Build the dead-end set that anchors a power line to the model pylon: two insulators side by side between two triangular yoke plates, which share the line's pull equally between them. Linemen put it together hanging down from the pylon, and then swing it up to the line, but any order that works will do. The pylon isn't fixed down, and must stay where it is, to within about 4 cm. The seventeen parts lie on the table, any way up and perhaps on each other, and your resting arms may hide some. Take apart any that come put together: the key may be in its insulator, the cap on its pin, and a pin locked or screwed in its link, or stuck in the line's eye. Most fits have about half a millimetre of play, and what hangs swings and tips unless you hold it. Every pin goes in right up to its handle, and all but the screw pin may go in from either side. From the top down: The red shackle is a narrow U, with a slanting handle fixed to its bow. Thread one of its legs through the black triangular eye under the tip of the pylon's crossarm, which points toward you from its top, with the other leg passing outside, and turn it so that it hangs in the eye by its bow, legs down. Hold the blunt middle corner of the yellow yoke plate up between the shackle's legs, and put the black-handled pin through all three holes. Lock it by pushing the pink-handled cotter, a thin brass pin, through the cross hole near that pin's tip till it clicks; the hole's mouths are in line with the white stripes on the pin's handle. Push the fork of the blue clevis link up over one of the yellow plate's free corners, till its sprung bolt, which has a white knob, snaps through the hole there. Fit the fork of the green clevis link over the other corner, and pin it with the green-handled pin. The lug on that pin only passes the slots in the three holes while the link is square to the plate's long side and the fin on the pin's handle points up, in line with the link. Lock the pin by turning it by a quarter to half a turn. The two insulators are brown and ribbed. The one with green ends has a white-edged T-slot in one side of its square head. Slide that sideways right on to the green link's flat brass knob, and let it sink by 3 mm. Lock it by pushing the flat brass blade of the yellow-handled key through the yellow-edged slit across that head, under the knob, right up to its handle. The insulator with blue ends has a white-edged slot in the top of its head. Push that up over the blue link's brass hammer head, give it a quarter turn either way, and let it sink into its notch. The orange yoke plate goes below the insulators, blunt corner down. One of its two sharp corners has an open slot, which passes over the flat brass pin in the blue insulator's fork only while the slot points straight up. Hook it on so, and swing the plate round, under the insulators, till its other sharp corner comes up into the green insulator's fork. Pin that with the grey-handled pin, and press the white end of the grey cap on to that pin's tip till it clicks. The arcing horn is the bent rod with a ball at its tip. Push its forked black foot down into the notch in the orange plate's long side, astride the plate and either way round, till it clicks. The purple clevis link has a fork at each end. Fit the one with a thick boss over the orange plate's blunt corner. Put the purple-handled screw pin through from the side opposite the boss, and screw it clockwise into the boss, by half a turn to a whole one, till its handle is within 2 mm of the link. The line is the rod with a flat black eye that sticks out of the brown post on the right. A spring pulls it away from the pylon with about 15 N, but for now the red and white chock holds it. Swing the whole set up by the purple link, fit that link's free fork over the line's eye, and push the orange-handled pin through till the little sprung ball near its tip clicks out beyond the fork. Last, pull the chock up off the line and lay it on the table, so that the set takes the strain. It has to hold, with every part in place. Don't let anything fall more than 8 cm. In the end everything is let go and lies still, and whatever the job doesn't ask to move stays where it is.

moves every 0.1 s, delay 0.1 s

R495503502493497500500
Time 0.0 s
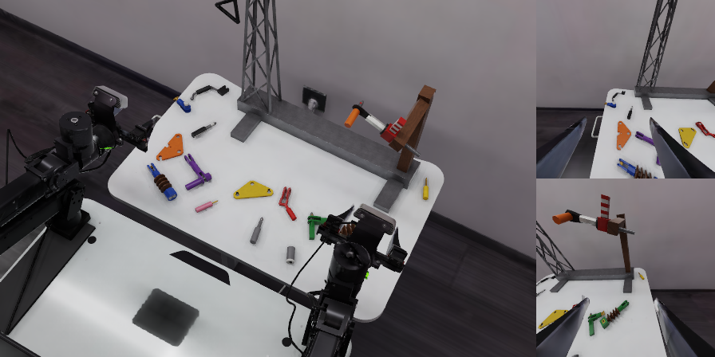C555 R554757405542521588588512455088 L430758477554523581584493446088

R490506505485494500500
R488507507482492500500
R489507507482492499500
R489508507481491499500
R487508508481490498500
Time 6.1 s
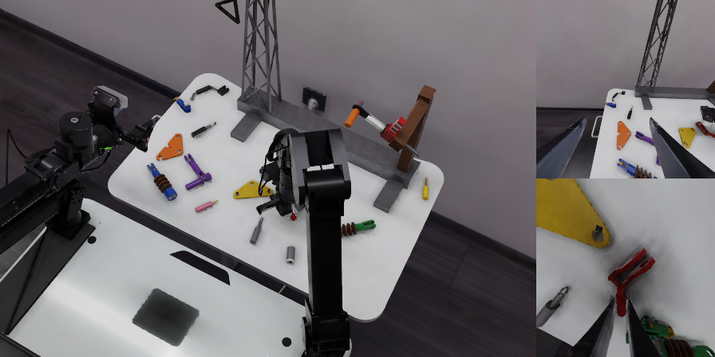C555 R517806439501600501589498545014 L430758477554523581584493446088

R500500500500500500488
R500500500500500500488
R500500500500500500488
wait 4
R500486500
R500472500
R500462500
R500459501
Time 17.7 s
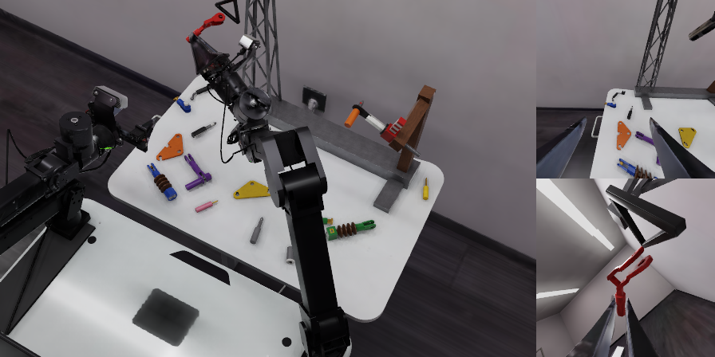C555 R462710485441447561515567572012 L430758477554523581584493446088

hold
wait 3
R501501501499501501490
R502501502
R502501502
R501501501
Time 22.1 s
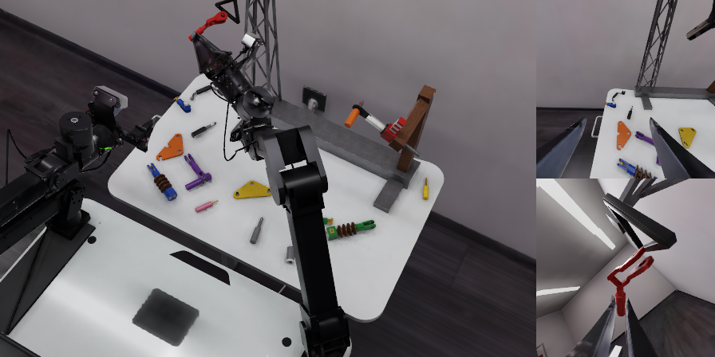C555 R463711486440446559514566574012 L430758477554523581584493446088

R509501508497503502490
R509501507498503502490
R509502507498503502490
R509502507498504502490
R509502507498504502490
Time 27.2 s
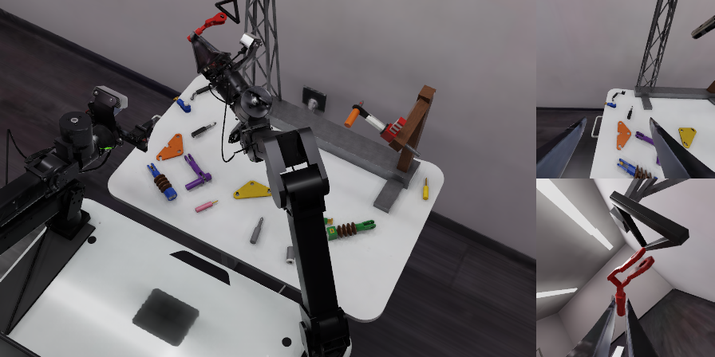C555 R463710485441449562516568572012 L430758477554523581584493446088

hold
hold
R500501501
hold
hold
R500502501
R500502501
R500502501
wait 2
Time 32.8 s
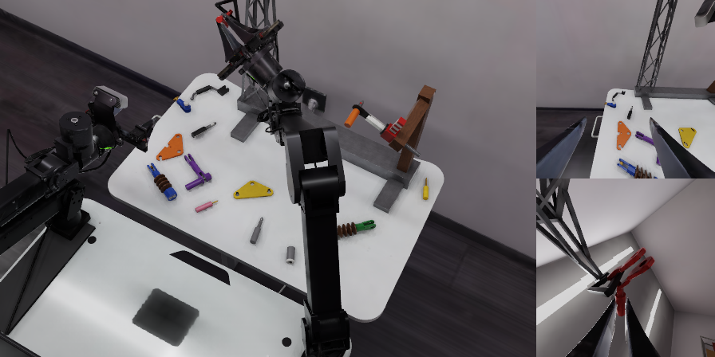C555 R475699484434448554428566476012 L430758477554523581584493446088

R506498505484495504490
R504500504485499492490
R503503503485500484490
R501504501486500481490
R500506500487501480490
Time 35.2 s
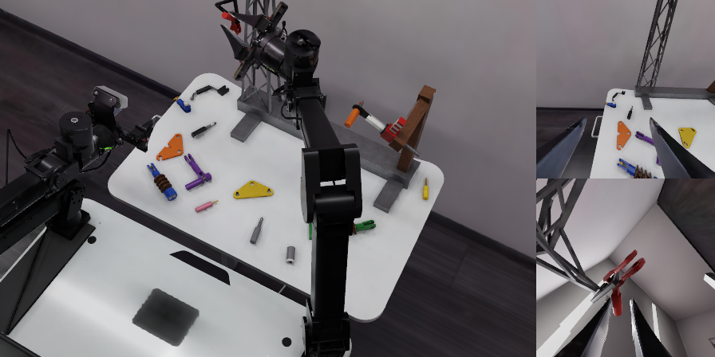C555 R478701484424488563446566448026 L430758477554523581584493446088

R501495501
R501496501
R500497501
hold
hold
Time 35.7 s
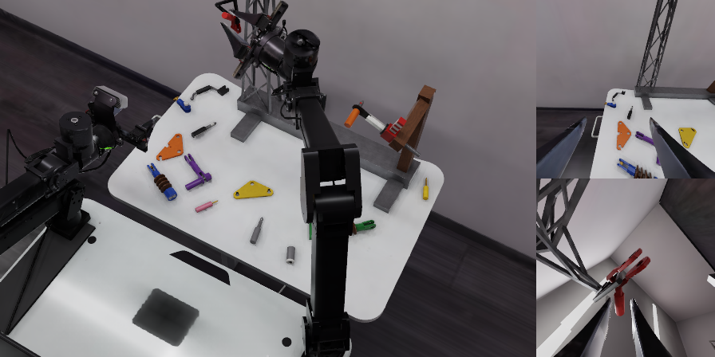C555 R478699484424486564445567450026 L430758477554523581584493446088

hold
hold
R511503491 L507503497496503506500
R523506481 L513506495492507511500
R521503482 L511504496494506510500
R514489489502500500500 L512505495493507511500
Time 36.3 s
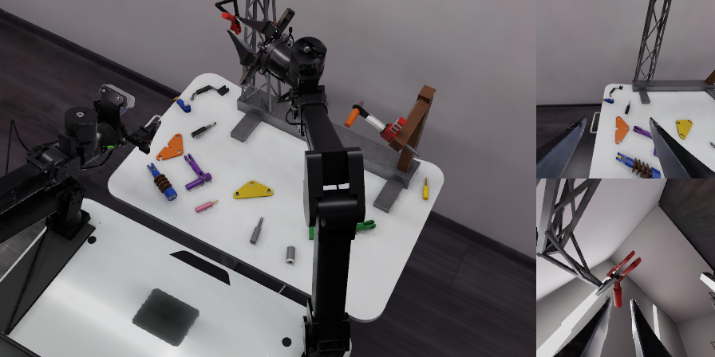C555 R485702481426487566445567450026 L433759476555534576582497443088

R507482493502499499500 L516508494491509514500
R512475494503500498500 L520509494490510516500
R516469493504501498500 L521511494491510517500
R511479494503501499500 L521512495491510517500
R504492496 L521513495491511517500
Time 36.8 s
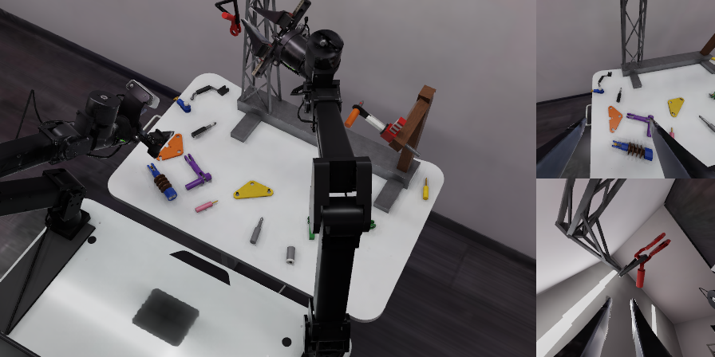C555 R489692479426484566445570455026 L441763473555556562573504431088

R499501498 L523514495491511517476
R499502498 L525515495491511517476
R499502498 L526517495491511517485
L526519495491511518500
L528521494491511518500
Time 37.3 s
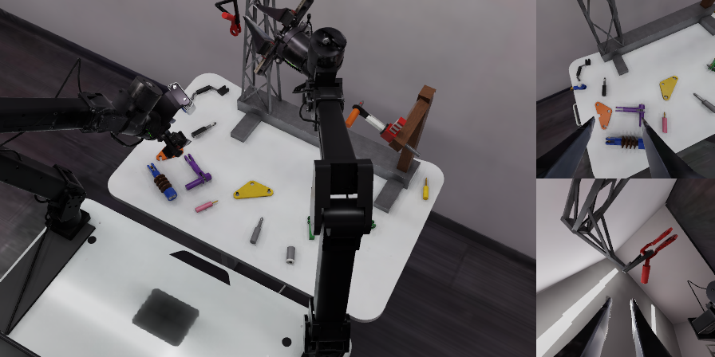C555 R490691479426484566445570455026 L453771471546578542557510419064

L528522493491512517500
L516514495494508511500
L516515494494507511500
L523518492493508513500
L520517492494508511500
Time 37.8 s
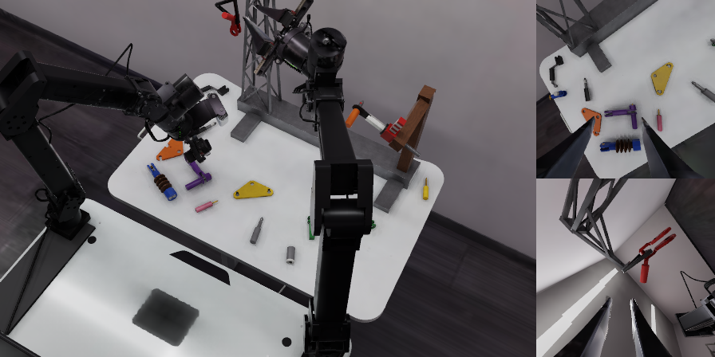C555 R489691478426485566445570455026 L464779469532591527543511410064

L518517491494508511500
L522519491493508512500
L521518490493508511500
L521517487492508512500
L522516486492508512500
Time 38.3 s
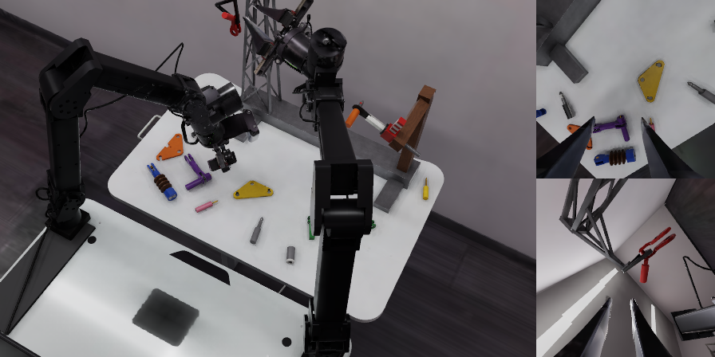C555 R489691478426485566445570455026 L476787466519597515530509405064

L522516485492508512500
L510510488495505508500
L507506489496505507500
L508503489496505507500
L510504489495505506500
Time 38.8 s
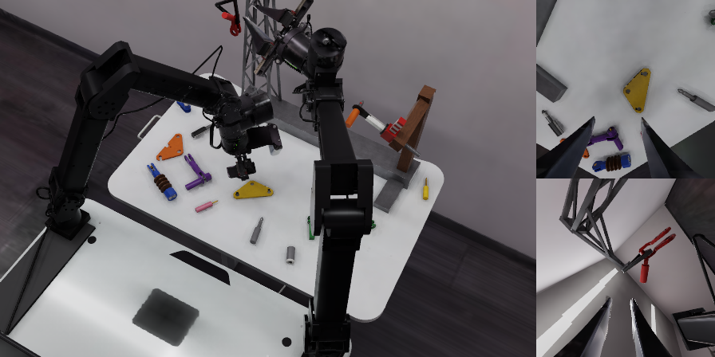C555 R489691478426485565445570455026 L485792462508599507521505402064

L506503489495504506500
L504503491496503505500
L502502491497503505500
L502502491497503504500
L502501492497502504500
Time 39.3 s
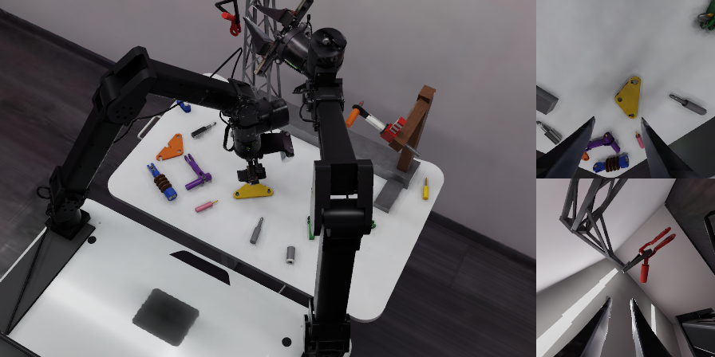C555 R489691478426485565445570455026 L489794460502600503516502401064

L503501492497502504500
L501501493497502504500
L498501494498501503500
L496500496498501502500
L496499496
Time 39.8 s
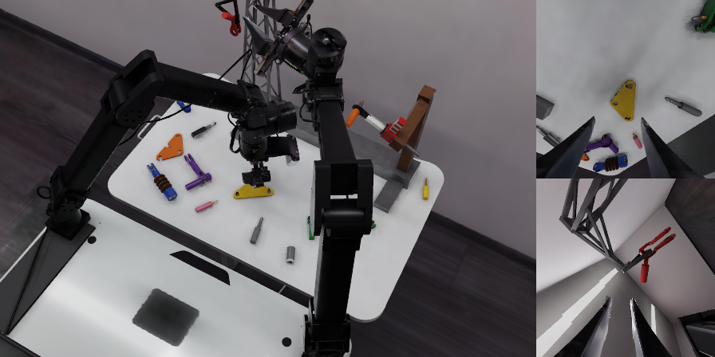C555 R489691478426485565445570455026 L491794458499600501514501401064

L497499496
L496499496
L498499497
hold
hold
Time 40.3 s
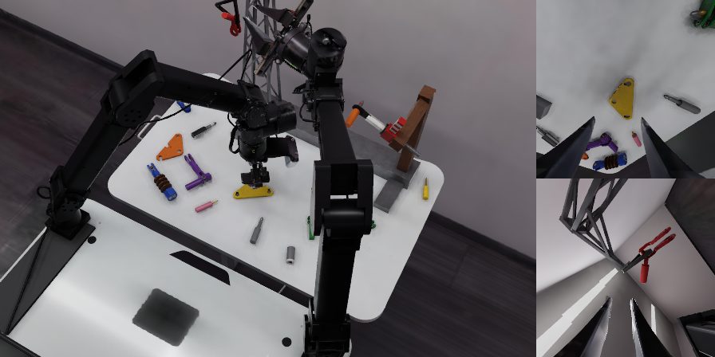C555 R489691478426485565445570455026 L491794457498600500513500401064

hold
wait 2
L499511500
L498520499
L498521499
L499519500500501500500
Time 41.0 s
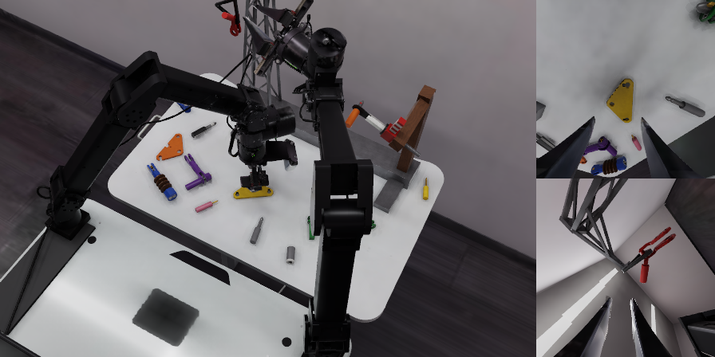C555 R489691478426485565445570455026 L490798457498600499513500401064

L501516501
L501516501
L500513500
L500511500
L499509501
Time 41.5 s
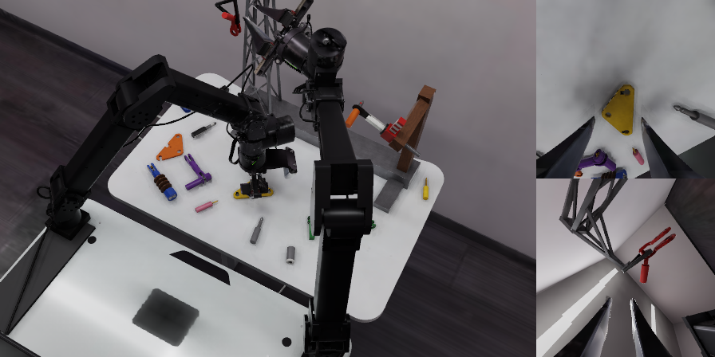C555 R489691478426485565445570455026 L490804457498600499512500401064

L499509501
L499510500
L499510501
L499507501
L499504501
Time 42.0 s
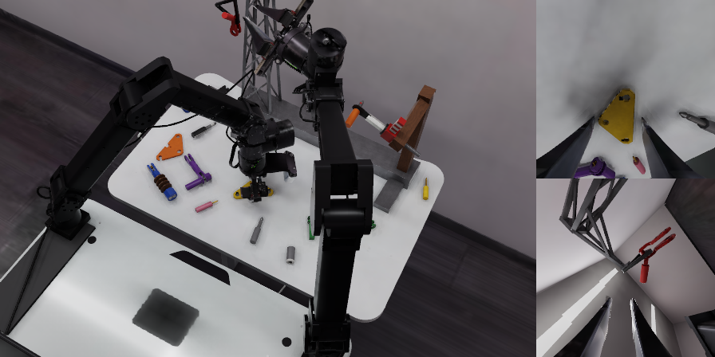C555 R489691478426485565445570455026 L490807457498600499512500401064

L499503501
L499503501
L499503501500500500460
L499503501500500500460
L498502501500500501460
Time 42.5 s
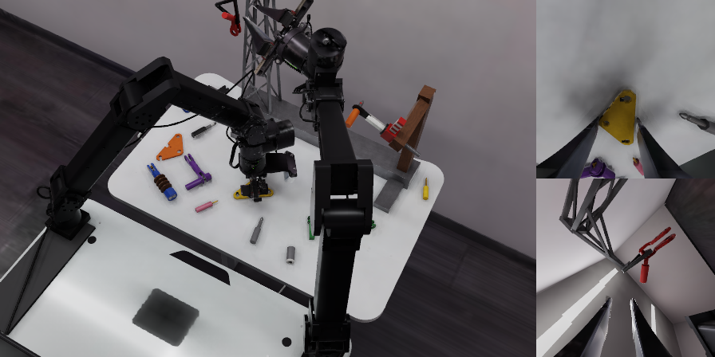C555 R489691478426485565445570455026 L490808457498600499512499401049

L498502501500500501460
L498502501500500501460
L498502500500500501460
L499502500
hold
hold
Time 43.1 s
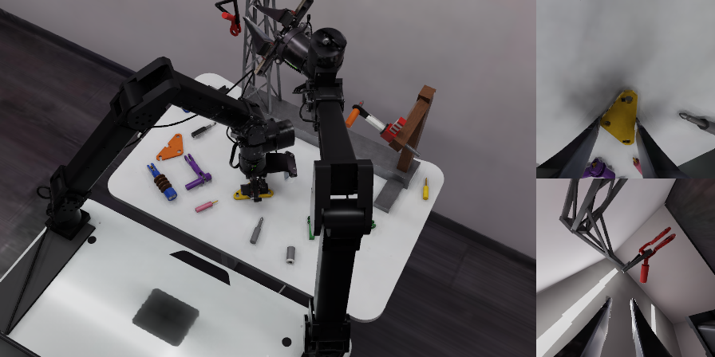C555 R489691478426485565445570455026 L490808457498600499511499401048

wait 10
L499487500
L499474500
L499462500
L503454501
L500468497498492499490
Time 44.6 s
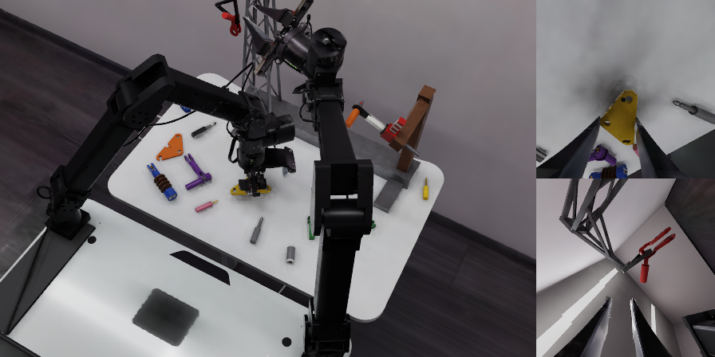C555 R489691478426485565445570455026 L489801457496600498512499401048

L494485491494485501490
L492494488491480502490
L493494487490478502490
L494492487491478503490
L494492487491478503490
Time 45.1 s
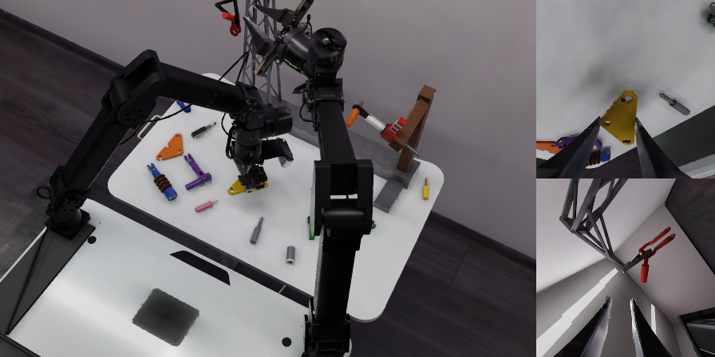C555 R489691478426485565445570455026 L486797453493599487538490408048

R496505496505499493500 L494492487491478504490
R493511491510498487500 L494492487491478505490
R491515488513498483500 L494491487491478505490
R490515487515497483500 L494491487491478506490
R491515487516497482500 L494491487491478506490
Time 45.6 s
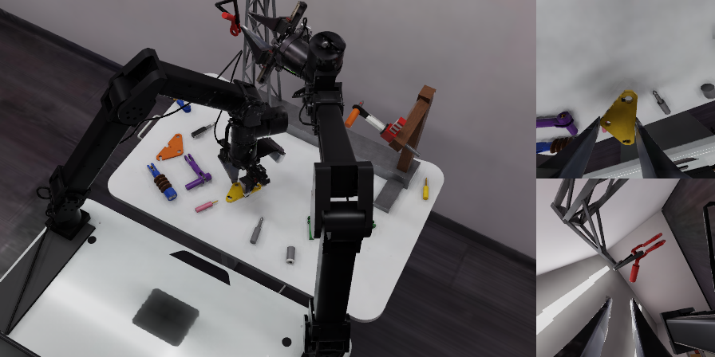C555 R488695475423489562457582462026 L483796448492596474563485424048

R492515487516498482500 L494491487491478507490
R492516486516498482500 L495491486491478508490
R492516486516498482500 L495490487491479508490
R494518486515498483495 L495490487491479508490
R494518486515498483495 L495490487491479509490
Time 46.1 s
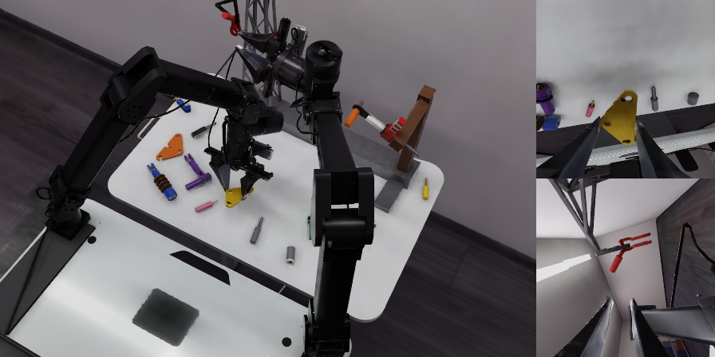C555 R485703469418496557483597482026 L481794443491591461585487450048

R495519486516497482500 L495489487491479510490
R495519485516497482500 L496488487491479510490
R496520485516497482500 L496488487491479511490
R497521485516496483500 L496488487491479511490
R497521484515496483500 L496488487491480512490
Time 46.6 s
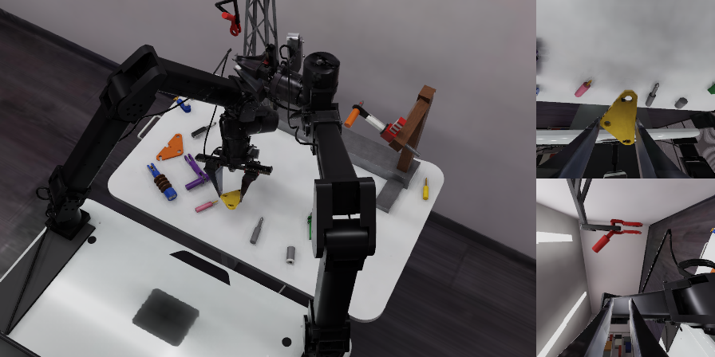C555 R484712462416506553512599507022 L479791439492584447598498482048

R498522484515496483500 L496488488491480512490
R499522484515495482500 L497487488491480512490
R499523484516495482500 L498486488491480513490
R499524483515494483500 L498485488491480513490
R499525484515494483500 L498485489491481514490
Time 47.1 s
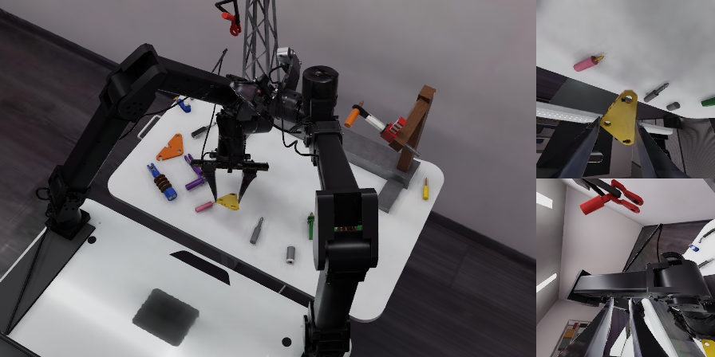C555 R485722455415517550536588530022 L478788435494577436598516510048

R500525484515493483500 L498485489491481514490
R500525483515492483500 L498485489490481514490
R501525483515491484500 L499485490490481514490
R501525483514491484500 L499484490490481515490
R502525483514490485500 L499484490490482516490
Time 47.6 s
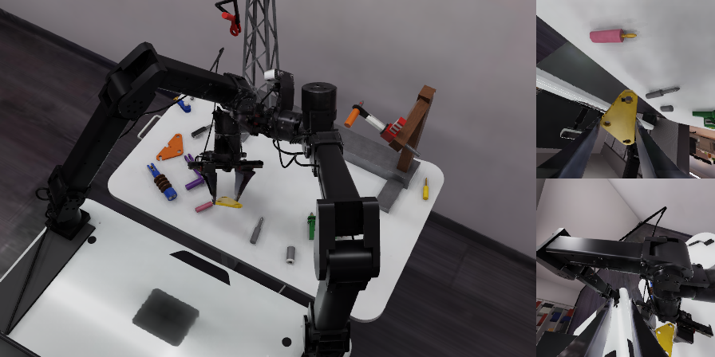C555 R486733448415528545551568553022 L477784432498568427587537532048

R502525483514490485500 L500483490490482516490
R502525483515489486500 L500483490490482516490
R502525483515488486500 L501483491490482516490
R502525483514487487500 L501482492490483517490
R502524483514487487500 L501482492490483517490
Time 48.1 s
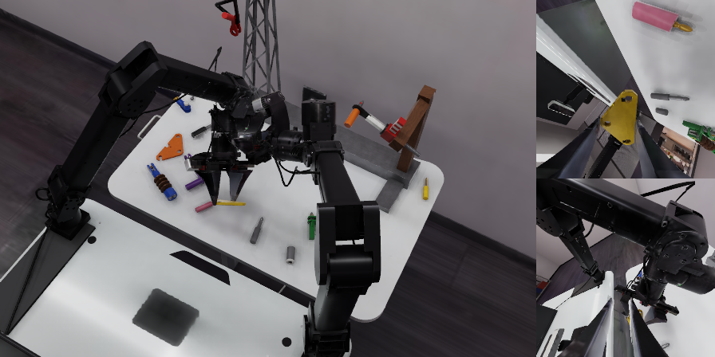C555 R487742442416537539553544572022 L477781430501560420568558545048

R502523484514486488500 L501482492489483517490
R502523484514486489500 L502482493489483517490
R502523485514485490500 L503481493489483518490
R502524485514485491500 L503481493489484518490
R501522486514484493500 L503481494488484518490
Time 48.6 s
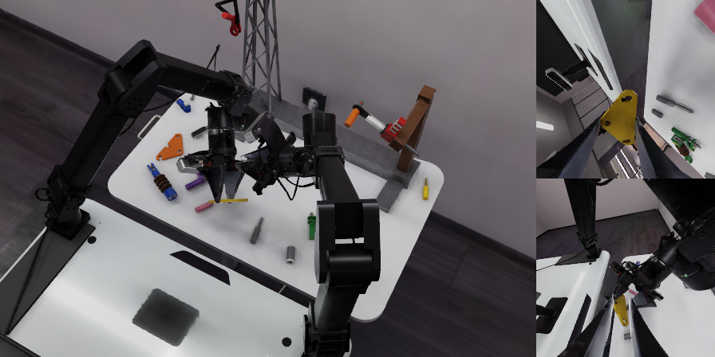C555 R488752436416545531540513591022 L478776428507550414538578549048

R500521487514483494500 L503481495488484518490
R500520488514483495500 L502485495491489513490
R500520489514483496500 L502489496495494507490
R500519490515484497500 L501491497497497503490
R500519491515484498500 L501492497497498502490
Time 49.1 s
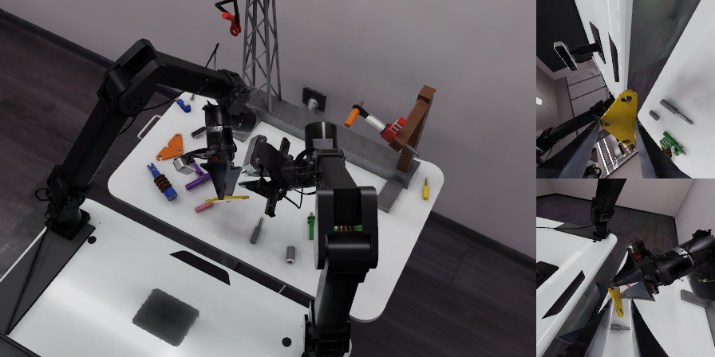C555 R489760433415548521517487598022 L478773428511545411520586546048

R500511493509489500500 L501492497497498501490
R499510494508490501500 L501492497497498501490
R499509495509490501500 L501493497
R499511496509490501500 L501495498
R499506496504494502500 L501496499
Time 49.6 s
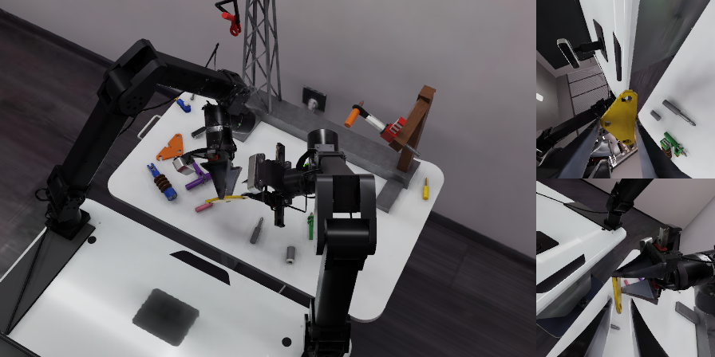C555 R489764432413547517502470596022 L479772427512543411518588545048

R498505497503495502500 L501498500
R498505498504494503500
R499507498506493503500
R499507498506493503500
R499505498504495503500
